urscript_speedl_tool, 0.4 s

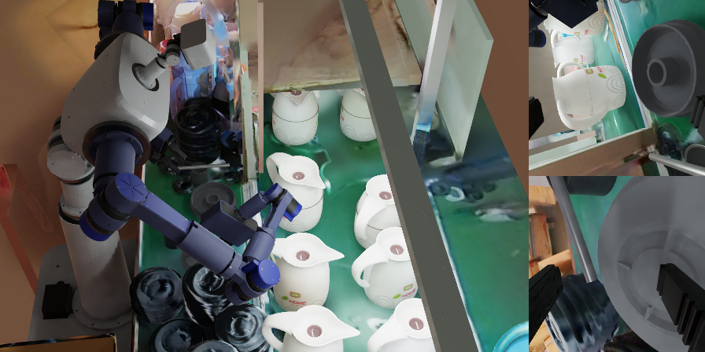R -174 1694 1396, -71 71 -6, 70 71 5, 53. L -265 1621 1656, 76 40 -51, -33 92 22, 81. Camera 1774, 0 71 70, 100 0 0

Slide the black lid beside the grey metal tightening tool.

speedl(in_tool([-0.002, 0.004, 0.012, 0.00, 0.00, 0.00]), a=5) # right
rq_move(95) # right
speedl(in_tool([0.000, 0.000, 0.000, 0.00, 0.00, 0.00]), a=5) # left
rq_move(0) # left
